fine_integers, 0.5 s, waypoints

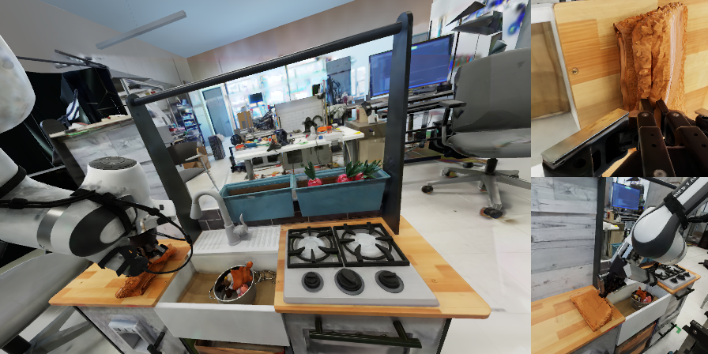R 629 188 63, 13 42 -90, 4 90 42, 9. Camera 334 -305 403, 90 24 -37, 17 -96 -21
62885,18780,6262,1021,29470,6526,873

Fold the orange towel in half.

64125,18402,5331,899,28893,6860,0
